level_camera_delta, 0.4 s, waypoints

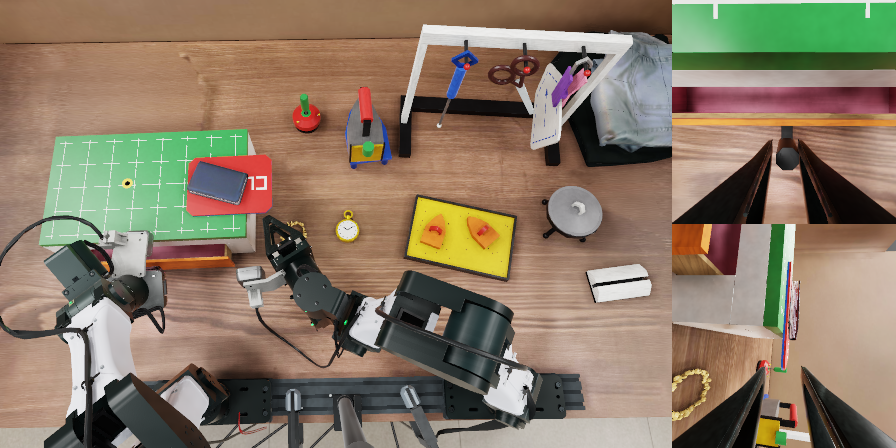R -114 788 259, -54 11 83, -6 -99 9, 35. L -336 851 180, -2 91 41, 100 1 4, 26. Camera 903, 0 95 32, 100 0 0

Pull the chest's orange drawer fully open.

R500501500499500501499 L501500498500501500474
